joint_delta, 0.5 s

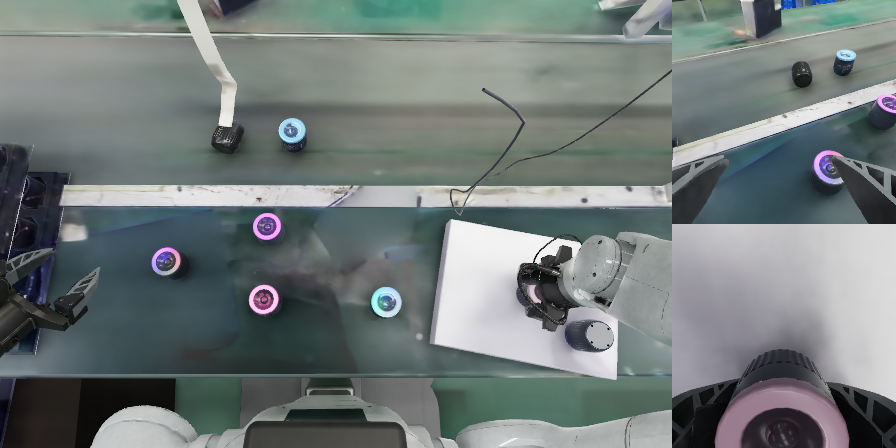R joints -111 62 58 -127 67 1 22, 234 -391 69, 0 0 -100, 94 -34 0, 57. L joints 140 -60 -168 -129 -29 46 -68, 256 417 204, 76 -27 -59, -35 -94 -3, 79. Camera 150 -7 847, 27 0 -96, 1 -100 0

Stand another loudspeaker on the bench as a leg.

R542528490495507489546459
